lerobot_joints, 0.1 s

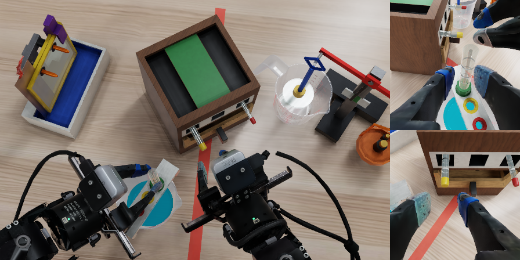R joints -8 16 -26 98 8 7 -22, 294 -16 129, 71 50 -50, 58 -81 1, 28. L joints 17 -37 18 101 -18 -24 1, 254 66 145, 62 -69 -37, -74 -67 0, 22. Camera 132 -12 818, 28 4 -96, 13 -99 0
{"right_j1.pos": -8.2, "right_j2.pos": 16.2, "right_j3.pos": -25.7, "right_j4.pos": 98.4, "right_j5.pos": 8.5, "right_j6.pos": 7.4, "right_j7.pos": -21.8, "right_grip.pos": 30, "left_j1.pos": 17.0, "left_j2.pos": -36.8, "left_j3.pos": 18.3, "left_j4.pos": 100.7, "left_j5.pos": -17.7, "left_j6.pos": -23.7, "left_j7.pos": 1.4, "left_grip.pos": 23}

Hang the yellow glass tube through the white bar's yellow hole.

{"right_j1.pos": -4.4, "right_j2.pos": 13.6, "right_j3.pos": -26.8, "right_j4.pos": 94.5, "right_j5.pos": 7.9, "right_j6.pos": 7.3, "right_j7.pos": -22.6, "right_grip.pos": 31, "left_j1.pos": 17.0, "left_j2.pos": -36.8, "left_j3.pos": 18.3, "left_j4.pos": 100.7, "left_j5.pos": -17.7, "left_j6.pos": -23.7, "left_j7.pos": 1.4, "left_grip.pos": 23}
